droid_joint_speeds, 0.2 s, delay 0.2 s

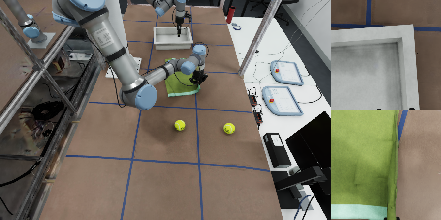R joints 46 -55 81 -76 114 -50, 613 -239 77, 16 3 -99, 94 29 17, 12. L joints -44 -107 -109 -92 -120 -59, 457 330 132, 0 0 -100, 3 -100 0, 41. Camera 409 -1133 994, -3 58 -82, 100 5 1

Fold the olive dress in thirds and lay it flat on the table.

[-0.24, -0.27, 0.11, 0.40, -0.44, 0.43, 0.99, 0.00, 0.00, 0.00, 0.00, 0.00, 0.00, 0.52]
